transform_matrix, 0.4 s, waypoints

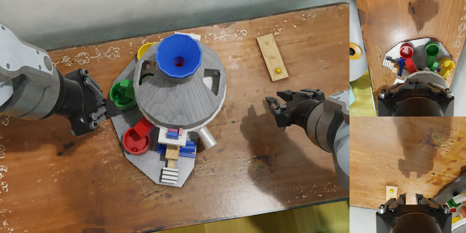R 527 -180 88, 47 23 -86, -41 91 2, 22. L 468 99 208, 7 -38 -92, 98 21 -1, 0. Camera 308 -7 864, 23 2 -97, 0 -100 -2
right matrix: -0.785 -0.410 0.466 0.527 -0.342 0.912 0.226 -0.180 -0.517 0.018 -0.856 0.088; gripper: 0.022
left matrix: -0.199 0.977 0.073 0.468 0.900 0.212 -0.381 0.099 -0.388 -0.010 -0.922 0.208; gripper: 0.000

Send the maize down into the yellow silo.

right matrix: -0.782 -0.394 0.483 0.574 -0.334 0.919 0.210 -0.211 -0.526 0.003 -0.850 0.056
left matrix: -0.213 0.975 0.061 0.526 0.942 0.221 -0.253 0.125 -0.260 0.004 -0.966 0.234
